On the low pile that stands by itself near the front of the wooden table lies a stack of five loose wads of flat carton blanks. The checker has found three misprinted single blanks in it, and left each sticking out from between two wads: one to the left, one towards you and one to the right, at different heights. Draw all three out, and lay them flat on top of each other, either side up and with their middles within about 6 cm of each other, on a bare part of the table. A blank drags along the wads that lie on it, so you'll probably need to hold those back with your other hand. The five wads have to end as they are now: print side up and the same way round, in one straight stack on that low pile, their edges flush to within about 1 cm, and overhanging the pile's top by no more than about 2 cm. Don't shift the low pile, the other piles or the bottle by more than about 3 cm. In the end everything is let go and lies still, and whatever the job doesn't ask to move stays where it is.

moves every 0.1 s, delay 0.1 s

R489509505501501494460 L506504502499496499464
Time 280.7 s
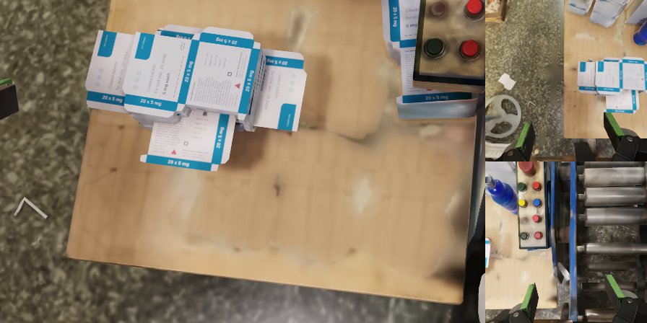C574 R546699309502588547600500496088e562655161 L396698317502587550600499497088e410656166

R479517511502502488460 L512509504498492498464
R474522515502503486460 L515511505498492499468
R478519515502503488465 L514510506498492499479
R478517514502503487475 L514509505498491498489
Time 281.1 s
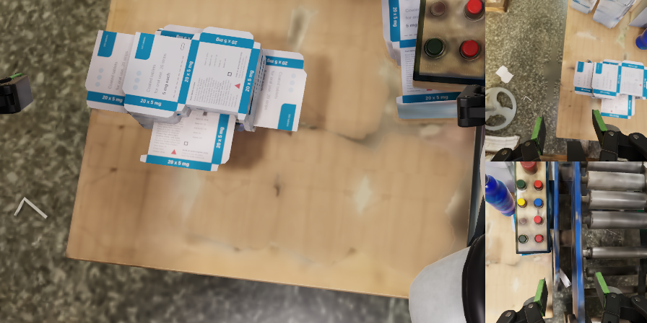C574 R538706313516586548599485494060e557651165 L401701318499588548600497507058e412654168

R476517513502503487485 L514509506498491498500
R476518514502504487495 L513509506498491498500
R477517515502503487500 L513509505498491498500
R476518514502503487500 L514509505498492499500
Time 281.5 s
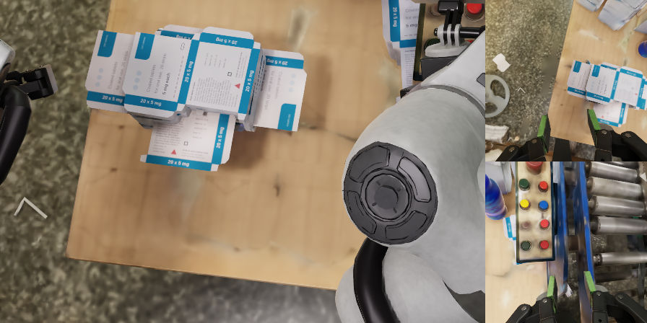C574 R527715319536579549593464489040e544645175 L408706320496590544597494522052e415651171

R476518514502503487500 L514509505498492499500
R476518514502503487500 L514509506498491498500
R476518513502503487500 L514509506498491498500
R476518514502503487500 L514509506498491498500
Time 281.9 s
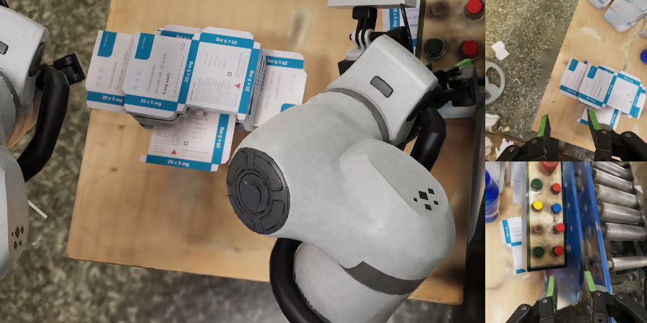C574 R519722323550571550585450486040e532643185 L413710321493591541594493532052e418648175

R475518514502503486500 L515509505498491498500
R475518514502503487500 L514509505498492498500
R475518512502502487500 L514510506498491498500
R474520510502500485500 L515510507497490498500
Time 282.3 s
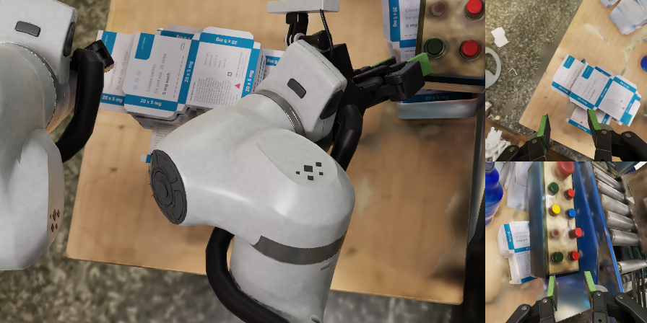C574 R509729328564559549574435482040e518645197 L419714322491593537589491545052e421645179

R478517507503500487500 L514509506498492499500
R478518504503497486500 L516510506498491498500
R476519501502495484500 L518512506497488497500
R484513500502497489500 L513508505498493499500
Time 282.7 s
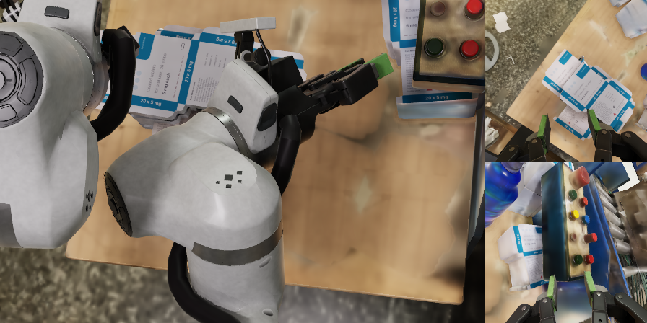C574 R499737331573543553559421482040e504655201 L425718324489594532581490557052e424642185

R488512498502495490500 L513508506498493499500
R487512494500490489500 L516510505498489497500
R486516486502486486500 L523516507496487497500
R490515483503485486500 L522514509496487497500
